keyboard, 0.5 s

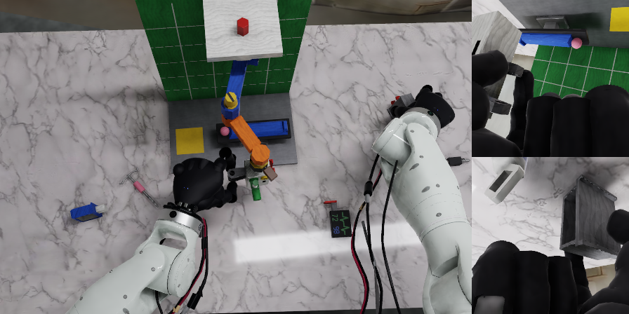R 401 1074 442, -30 86 41, -92 -15 -37, 38, tips -21 -132 200, -9 -175 195, -30 -137 94, -13 -136 82, 2 -128 80. L -5 964 253, 74 65 16, -18 -4 98, 16, tips -27 154 183, -18 167 177, -29 139 86, -18 136 76, 1 130 70. Camera 1124, 0 96 29, 100 0 0

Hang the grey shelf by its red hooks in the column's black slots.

R> a4 r22 s3 x38 thumb 7 -5 -2 index 5 9 -5 L> x16
